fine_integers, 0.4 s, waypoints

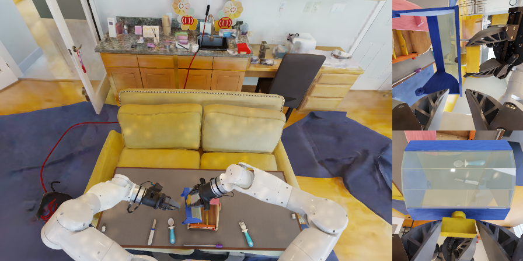R 345 75 515, -9 69 -72, -99 -15 -3, 44. L 309 131 499, -14 -94 -30, -2 -30 95, 24. Camera -59 54 1451, 67 1 -74, 5 -100 3
34489,7486,51547,-19221,16285,7511,4425,30898,13147,49870,18740,-1133,-1141,2371

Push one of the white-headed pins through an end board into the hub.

29383,6854,49304,-23843,12000,5016,0,30661,21949,43365,22799,-148,1682,3572
